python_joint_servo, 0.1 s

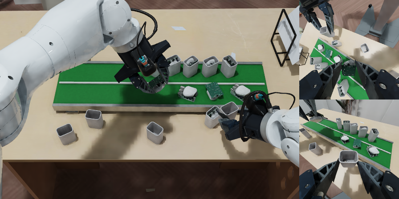R joints -68 -31 49 -106 59 38 -2, 488 -171 105, 60 39 -70, 53 -85 -1, 42. L joints 5 -74 7 -47 -13 -35 -68, 538 14 163, -7 -41 -91, -49 81 -33, 34. Camera 3 -3 869, 57 4 -82, 4 -100 -2
right.servo_j([-1.193, -0.537, 0.849, -1.857, 1.024, 0.659, -0.031])
right.gripper.move(0.042)
left.servo_j([0.083, -1.298, 0.129, -0.817, -0.231, -0.605, -1.180])
left.gripper.move(0.034)

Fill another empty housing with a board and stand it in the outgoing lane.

right.servo_j([-1.073, -0.524, 0.775, -1.767, 0.884, 0.626, 0.238])
right.gripper.move(0.000)
left.servo_j([0.107, -1.316, 0.079, -0.764, -0.360, -0.540, -1.237])
left.gripper.move(0.000)
